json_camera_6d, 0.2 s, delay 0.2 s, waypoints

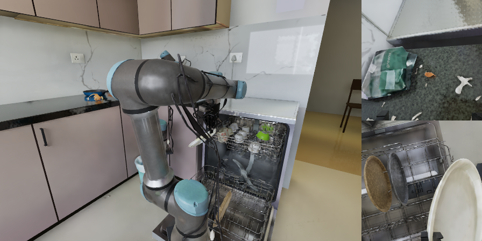R 170 58 978, 0 91 41, -65 -32 69, 7. L 68 -350 1534, 66 60 46, -26 75 -61, 87. Camera 1115, 0 -95 -30
{"right": {"position": [0.170, 0.058, 0.978], "rotation": [-0.762, 0.270, -0.589, -0.648, -0.315, 0.693], "gripper": 0.007}, "left": {"position": [0.068, -0.350, 1.534], "rotation": [0.709, -0.281, -0.647, -0.256, 0.752, -0.607], "gripper": 0.087}}

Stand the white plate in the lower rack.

{"right": {"position": [0.134, 0.223, 0.999], "rotation": [-0.603, 0.259, -0.755, -0.694, 0.297, 0.656], "gripper": 0.000}, "left": {"position": [0.045, -0.383, 1.711], "rotation": [0.843, -0.531, -0.086, 0.284, 0.575, -0.767], "gripper": 0.088}}
